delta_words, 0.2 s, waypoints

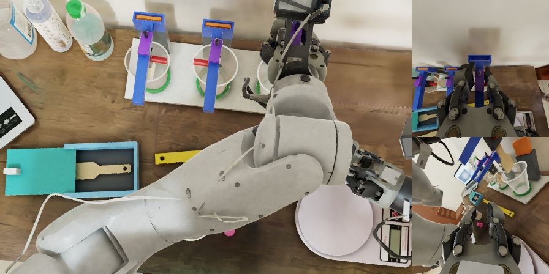R 197 819 105, -85 15 50, 45 70 55, 24. L 133 738 286, 8 56 83, 99 2 -11, 19. Camera 1007, 0 99 16, 100 0 0

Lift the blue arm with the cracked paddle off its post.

R tipaway 0 open 1 L down 20 near 2 tipnear 1 close 19
